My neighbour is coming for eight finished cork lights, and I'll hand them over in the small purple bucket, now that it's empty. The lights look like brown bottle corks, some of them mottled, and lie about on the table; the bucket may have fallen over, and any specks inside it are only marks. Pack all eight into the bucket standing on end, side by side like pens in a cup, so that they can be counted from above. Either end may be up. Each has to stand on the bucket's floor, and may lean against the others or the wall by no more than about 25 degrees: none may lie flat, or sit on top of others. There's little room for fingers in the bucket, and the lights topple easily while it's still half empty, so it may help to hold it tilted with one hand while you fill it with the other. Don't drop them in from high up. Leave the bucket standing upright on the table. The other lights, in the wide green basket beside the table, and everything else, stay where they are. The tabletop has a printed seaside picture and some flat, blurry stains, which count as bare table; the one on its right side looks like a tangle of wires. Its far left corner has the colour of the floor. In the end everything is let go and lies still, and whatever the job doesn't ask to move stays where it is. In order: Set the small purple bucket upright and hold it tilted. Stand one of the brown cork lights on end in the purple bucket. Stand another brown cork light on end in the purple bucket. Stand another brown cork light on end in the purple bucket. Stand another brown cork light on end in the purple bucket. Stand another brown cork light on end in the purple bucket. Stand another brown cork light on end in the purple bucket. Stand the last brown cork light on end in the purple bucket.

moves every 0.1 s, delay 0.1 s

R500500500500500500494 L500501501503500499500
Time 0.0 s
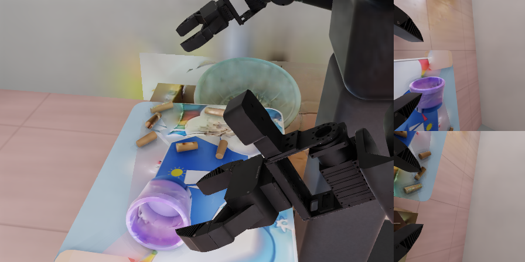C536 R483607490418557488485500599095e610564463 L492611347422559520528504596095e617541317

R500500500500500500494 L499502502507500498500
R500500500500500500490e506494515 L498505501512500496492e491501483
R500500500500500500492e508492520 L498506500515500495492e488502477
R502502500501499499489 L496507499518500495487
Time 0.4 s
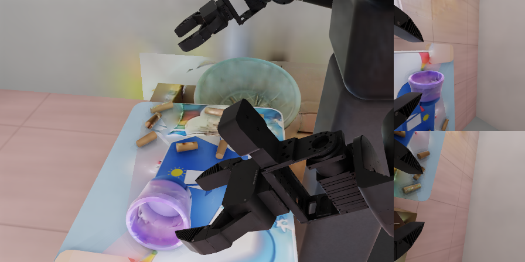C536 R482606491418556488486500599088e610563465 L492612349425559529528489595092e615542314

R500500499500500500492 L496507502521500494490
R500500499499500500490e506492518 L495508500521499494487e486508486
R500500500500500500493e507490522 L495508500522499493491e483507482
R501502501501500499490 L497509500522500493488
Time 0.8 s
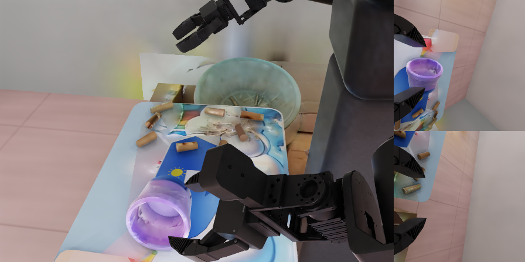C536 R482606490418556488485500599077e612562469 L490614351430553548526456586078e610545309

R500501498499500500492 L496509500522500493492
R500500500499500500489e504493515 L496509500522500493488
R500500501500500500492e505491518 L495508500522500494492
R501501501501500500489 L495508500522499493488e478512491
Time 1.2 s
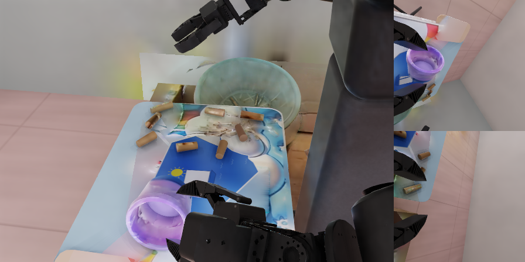C536 R482606490418556487485501599068e613560472 L490617352434542563521430568067e604549307

R500500499500500500492 L495509501522499493491e477512491
R500500500500501500490 L497510503522501493488
R500499500500500500493e503494513 L497510503522501493491
R500499499500500500490e503493514 L496508502519500494490
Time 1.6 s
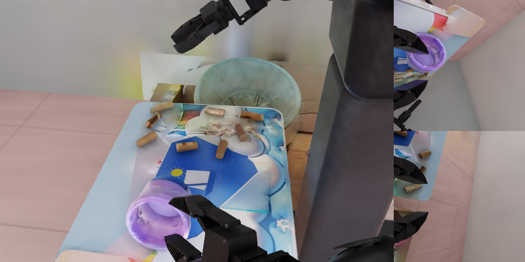C536 R483607490418557488486500599056e613559474 L488619354438522575512408537052e595555304

R500500501500500500492 L497507502516500494493
R500500499499500500489 L497505502511500496494
R500500500500500500492 L497504500507500498500
R500500501500500500495 L499502501504500499500
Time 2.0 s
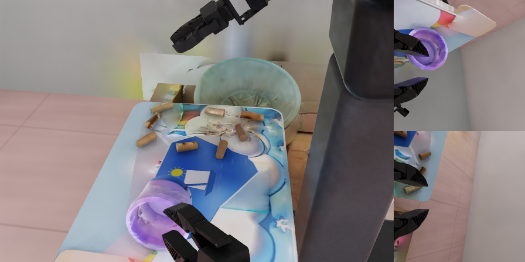C536 R483607490419557488485500599045e614558477 L487621354439510578506402517043e587559305

hold
hold
hold
hold
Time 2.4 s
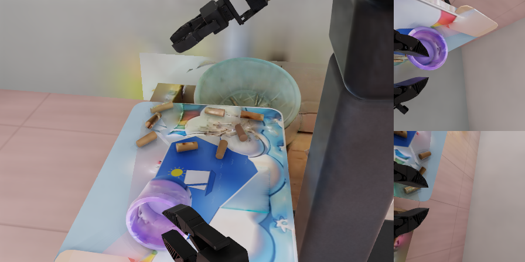C536 R483607490419557488485500599042e614558478 L487622354439509579506401515042e586560305

hold
L496501509500502500500
L493502518500504499500
L489502524500504500500
L487502525500503500500
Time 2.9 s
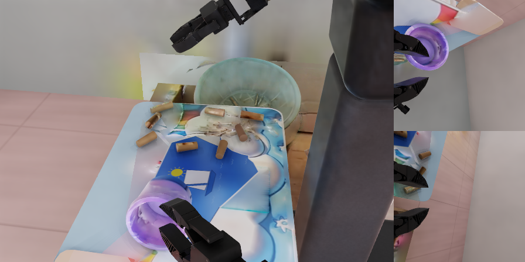C536 R483607490419557488485500599042e614558478 L486622358441509580505401514042e584561305

L487502522501502500490
L489501518501501500490
L494501510500500500460
L498501504500500500464
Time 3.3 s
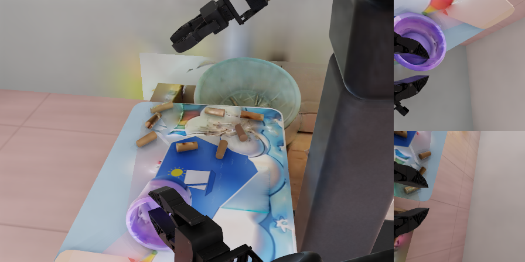C536 R483607490419557488485500599042e614558478 L480623367443508582506401513030e579565309

L500501501499500500476
L500502500499500500492
L500502500499500500492
L500502500500500500492
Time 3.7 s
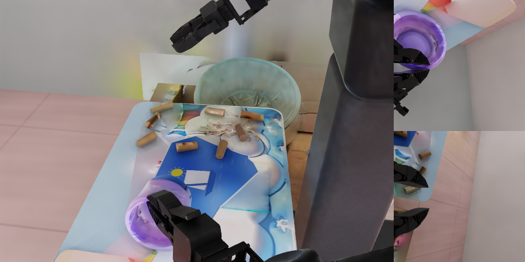C536 R483607490419557488485500599042e614558478 L480623368444508582506401513008e579565309

hold
hold
hold
L501497503496501502492
L502492507494502505492
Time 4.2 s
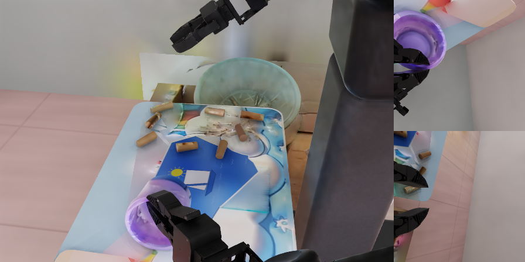C536 R483607490419557488485500599042e614558478 L480622368444508582507401514008e579565309

L503488512490505509492
L502486517487506512492
L502486520485508516492
L504487523484509517492
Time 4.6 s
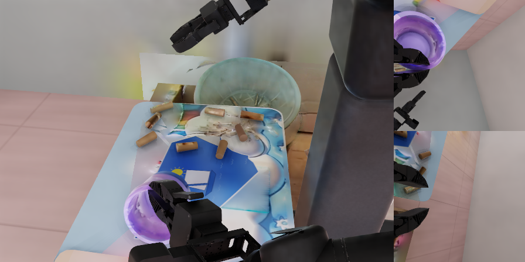C536 R483607490419557488485500599042e614558478 L481620373448516584521407531008e582563308

L504489524483509517493
L505491524483509518493
L505493524483509518493
L506495524483509517493
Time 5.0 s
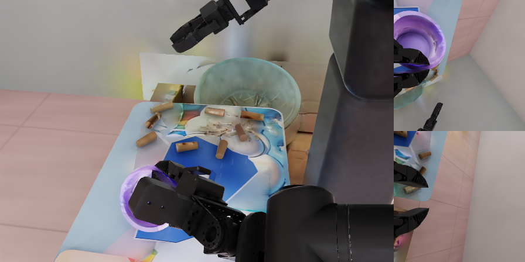C536 R483607490419557488485500599042e614558478 L482618382453527584548428550008e583562306

L506496524484510517493
L506498523484510517493
L505500522483509517493
L505500522483509517493
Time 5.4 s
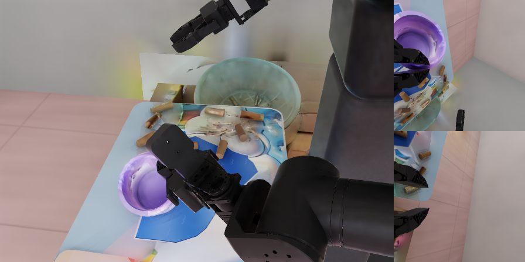C536 R483607490419557488485500599042e614558478 L484620390455538581569458559008e582561304

L505501521483510516493
L504503520483510516493
L503505519483510517493
L504507518483510517493
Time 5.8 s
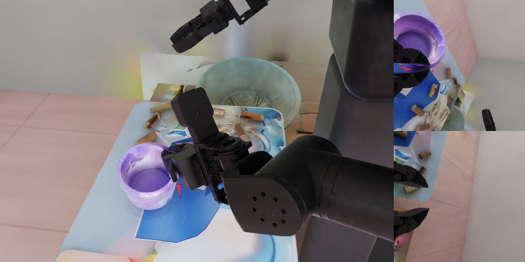C536 R483607490419557488485500599042e614558478 L486623397454549574583493556008e578562303

L503508517483509516493
L503509516483509516493
L502510515483509516493
L501513513483509515493
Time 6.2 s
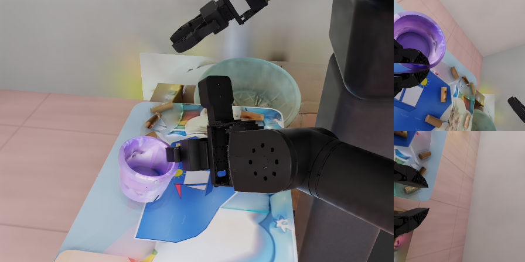C536 R483607490419557488485500599042e614558478 L486627403450556566586529542008e573563303

L500513510485508513493
L500512509487507511493
L500511506491504508493
L500508505495503505493
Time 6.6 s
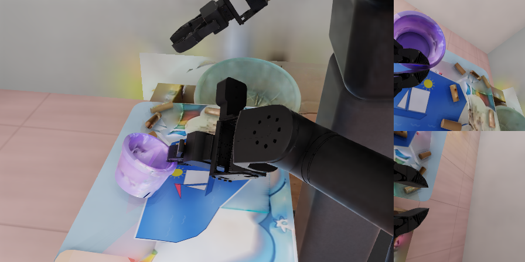C536 R483607490419557488485500599042e614558478 L486632406445559559582551525008e568565305

L499509503495502503493
L498508502496502503493
L500504502
hold
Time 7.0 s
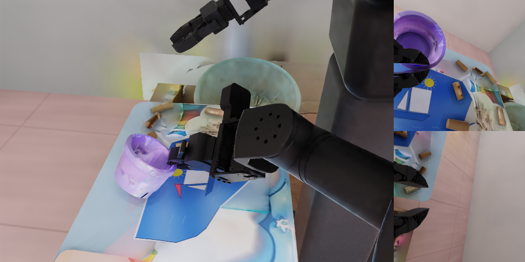C536 R483607490419557488485500599042e614558478 L486636407443560557579558518008e566567307

hold
hold
R498500497e499501500
R493500490500499502500e497501502
R486500479499497504500e494502504
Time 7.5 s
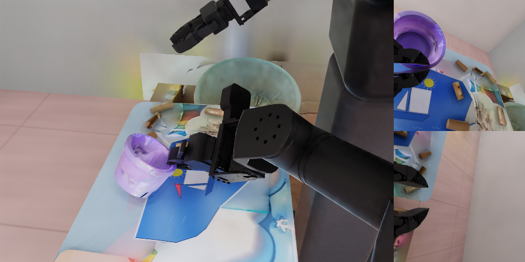C536 R482607490418556488485500599042e613558478 L486636407443560557579558518008e566567307

R481501469499496504500e490504506
R477501460499495505500e486505508
R475501451498494507500e484505510
R478503445497493507500e483504511
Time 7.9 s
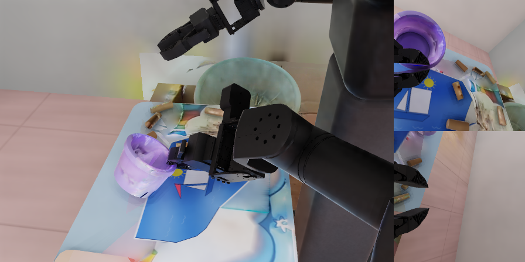C536 R474607477415550483480500598042e609559481 L485636407443560557579558518008e566567307

R483504440497493506500e482504512
R487506439497494505500e481503513
R494508439497494505500e480502514
R502511442497495504500e480500514
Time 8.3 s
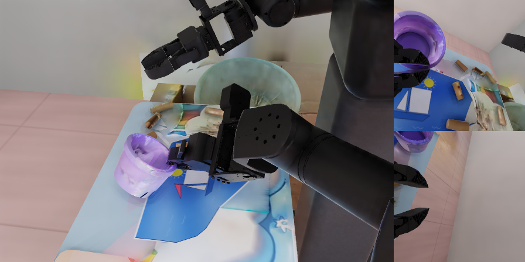C536 R467608454412541474473501596042e602560486 L486636407443560557579558518008e566567307

R510516446497496502500e481499514
R517519453498496501500e481498514
R523523462499497500500e483496515
R529526472e484495515
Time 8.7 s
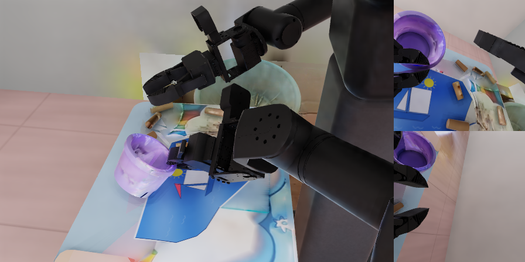C536 R470613436412536470469503595042e595560491 L486636407443560557579558518008e566567307

R533527481500500497500e486494514
R534528491501501496500e487493514
R534527499502501497500e488493513
R534527506503501497500e490493512
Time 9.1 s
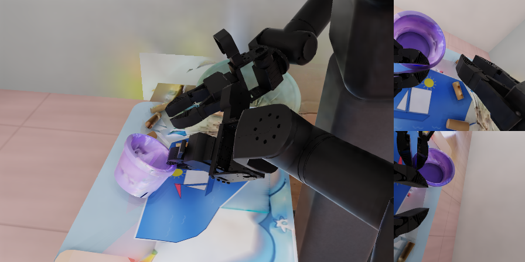C536 R485624429412539472471504596042e589557498 L486636407443560557579558518007e566567307

R532524510503502496500e492493511
R527519512503502496500e493493510
R522515512503501498500e495494508
R516511510503501499500e496496505
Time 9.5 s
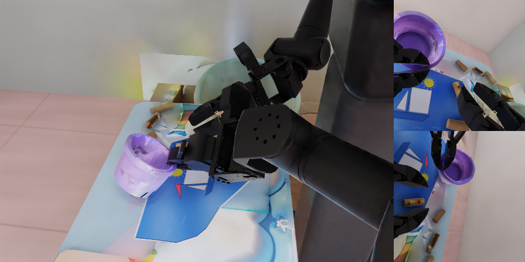C536 R497633434413544477475501597042e586554502 L486636407443560557579558518007e566567307

R509507506e498498503
R503501502e499499502
R500500501
hold
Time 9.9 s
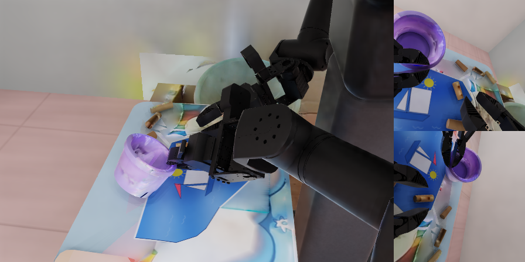C536 R500636436414545478475499597042e585553503 L486636407443560557579558518007e566567307

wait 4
R496508498
R493516498499500499500
R491520498
R489520499
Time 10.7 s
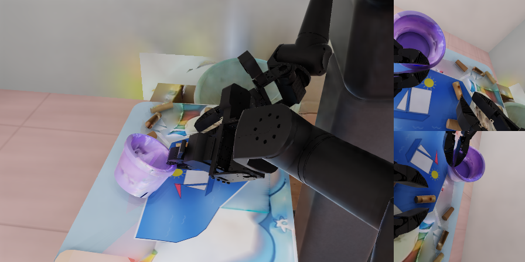C536 R499639436414546478475500597042e585555501 L486636407443560557579558518007e566567307

R489517499501500500492
R489514499501500500492
R493507500500500500469
R497502500500500500472
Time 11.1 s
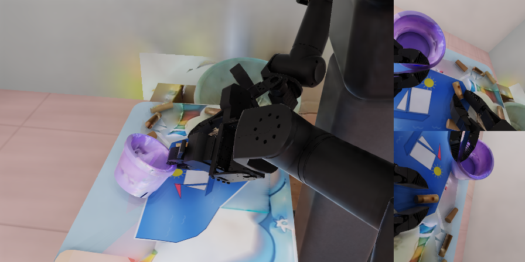C536 R495647435414546478475500597033e582560496 L486636407443560557579558518007e566567307

R499500500500500500480
R499500500500500500492
R499500500500500500492
R499500500500500500492
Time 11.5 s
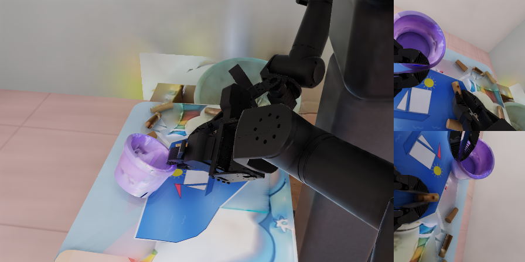C536 R495647435414547478475500597018e582559496 L486636407443560557579558518007e566567307

R499491500
R499483500
R497469502500500496490
R495461503501501491490
R488452500501501486490
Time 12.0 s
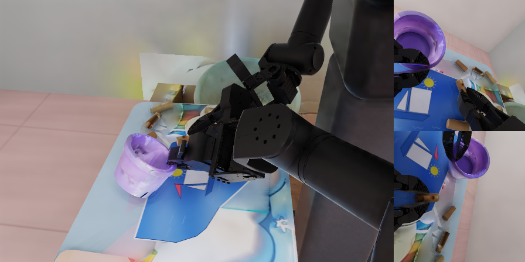C536 R495642436416550479475500597018e582556501 L486636407443560557579558518007e566567307

R486452496501500481490
R483453489502500480490
R482458484502500480490
R481465474502500481490
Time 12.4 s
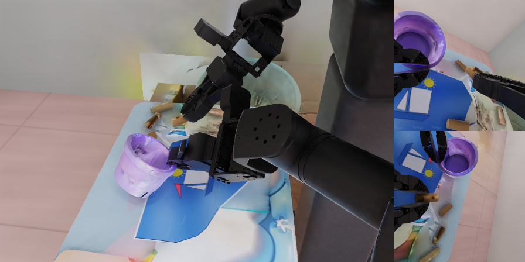C536 R492625436438577484479504598018e571546510 L486636407443560557579558518007e566567307

R479471470503500481490
R480480461502500480490
R478487459503501481490
R483495459503501483490
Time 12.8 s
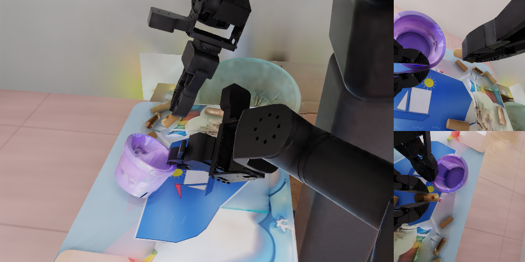C536 R486616422466593487481506598018e551552499 L486636407443560557579558518007e566567307

R487501463503501485490
R492504473502501490490
R494503482501500494490e473488485
R498502493501500496490e482488497
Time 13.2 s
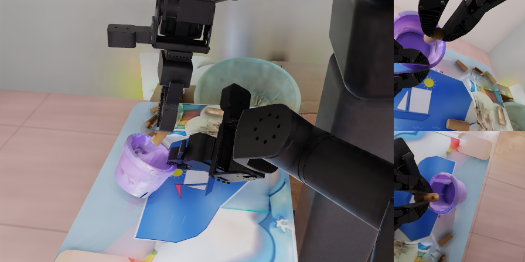C536 R482616407484598490484508598018e534554483 L486636407443560557579558518007e566567307

R497500500
hold
hold
hold
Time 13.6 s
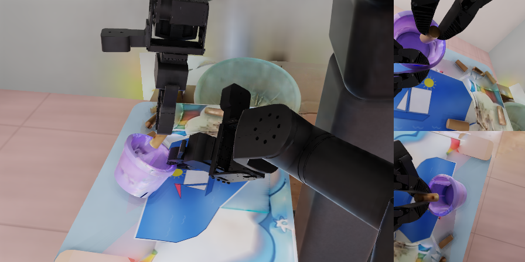C536 R482616407486599491484507598018e530551482 L486636407443560557579558518007e566567307

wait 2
R497508498
R495516497
R492526496500501498490
R490532496e489496489
R491530497500501498490e489495491
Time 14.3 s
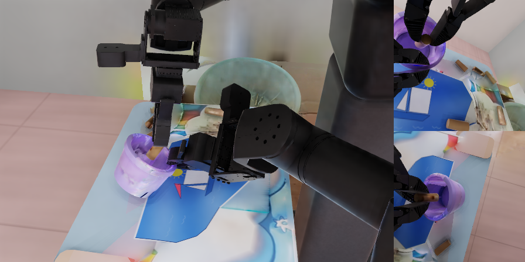C536 R479624404487599490484508598018e529552479 L486636407443560557579558518007e566567307

R492526500
R497520500
R502516501
R504514501
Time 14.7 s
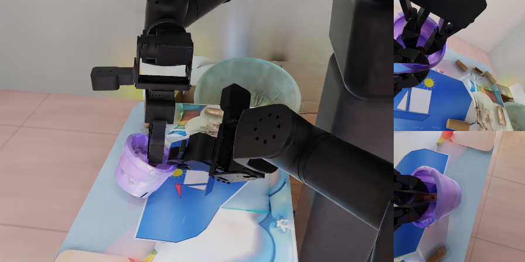C536 R477633404488599490485508599018e526551476 L486636407443560557579558518007e566567307

R505514501
R503508500500500500514
R502503500500500499507
R501501499499500500505
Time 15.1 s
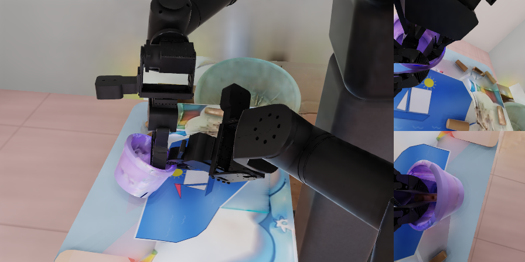C536 R478637404488599490485508599021e527552475 L486636407443560557579558518007e566567307

hold
hold
hold
hold
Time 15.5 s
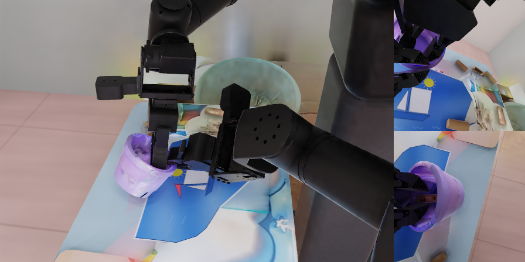C536 R478638404488599490485508599024e527552475 L486636407443560557579558518007e566567307

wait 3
R498492500
R496483500
R497472500
R501466501
R502471517499498505500
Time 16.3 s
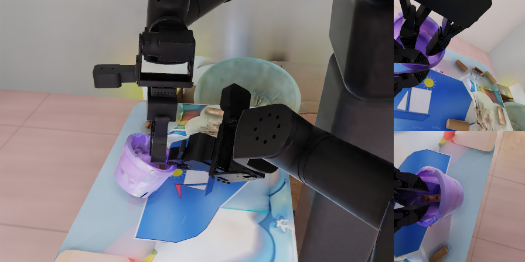C536 R478630404489599490485508599024e528551479 L486636407443560557579558518007e566567307

R500478533497497510500
R499491551496496515508
R500500556495494517508
R503506561496494517511
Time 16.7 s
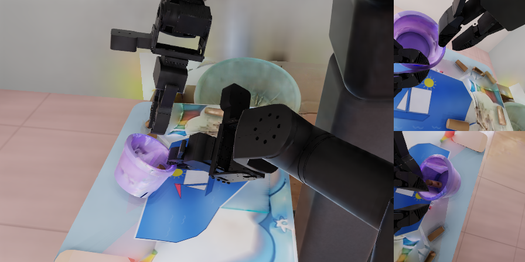C536 R477623420472595484479510597027e538547496 L486636407443560557579558518007e566567307

R503506559496494518508
R507509559496494518509
R509512559496494518506
R513517558496494517500
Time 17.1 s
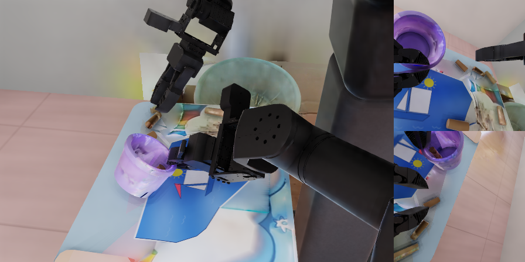C536 R475625442450583476468509594037e556538514 L486636407443560557579558518007e566567307

R514520559496494517500
R516524561496495517500
R517527562496495517500
R517526554498496514500
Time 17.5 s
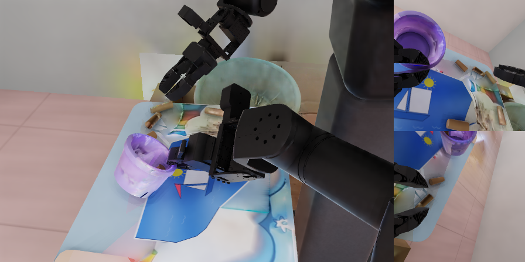C536 R478629465432563463457506590040e571531521 L486636407443560557579558518007e566567307

R515524546499497511500
R510517530498498508500
R507514524500500505500
R502506512500500503500
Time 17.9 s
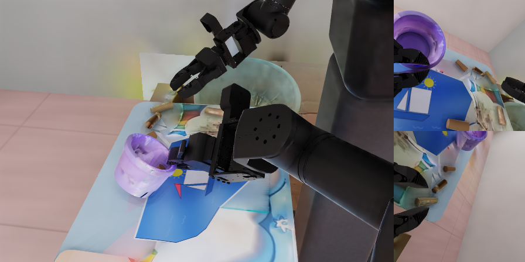C536 R484637483424547456450501587040e575540515 L486636407443560557579558518007e566567307

R500503505
hold
hold
hold
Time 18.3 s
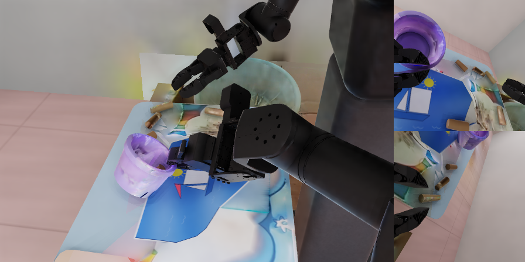C536 R484638485423546456450500587040e574543513 L486636407443560557579558518007e566567307

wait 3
R494505498
R488511495500499500500
R486514493
R486516495
R489515496500500500494
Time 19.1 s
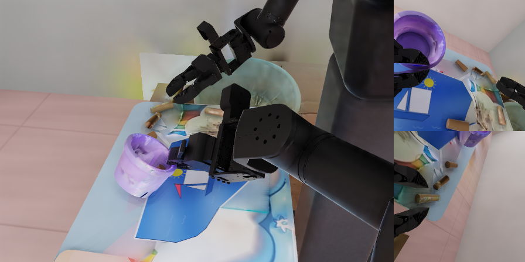C536 R480643483423546455449500586040e571548510 L486636407443560557579558518007e566567307

R491513497500500500494
R495507500501500500470
R498502500501500500472
R500501501500500500480
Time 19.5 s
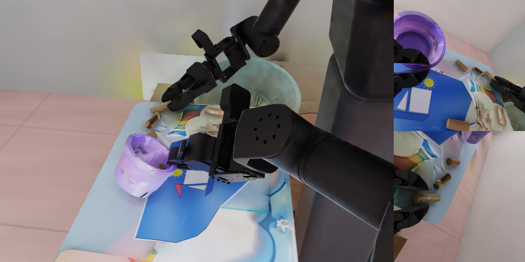C536 R477647481423546455449500586025e569552505 L486636407443560557579558518007e566567307

R500501501500500500490
R500501501500500500490
R500501501500500500490
hold
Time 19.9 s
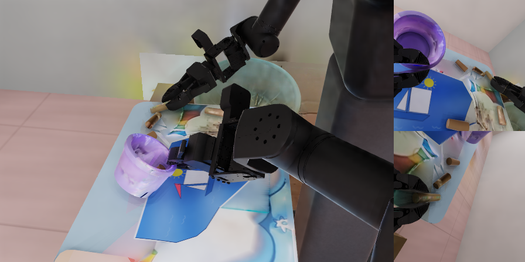C536 R477647481423546455449500586020e568553505 L486636407443560557579558518007e566567307

hold
hold
R500492500
R501483500
R503469490502500497490
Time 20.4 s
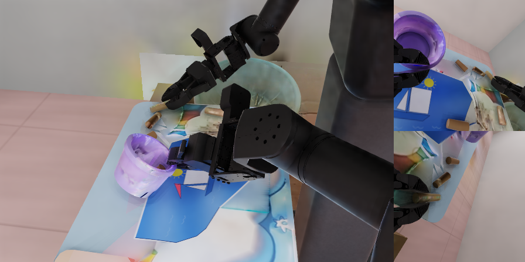C536 R477645482423546456450500587020e569549507 L486636407443560557579558518007e566567307

R505462479503501494490
R507454461504501490490
R510455450506502485490
R508453441506502484490
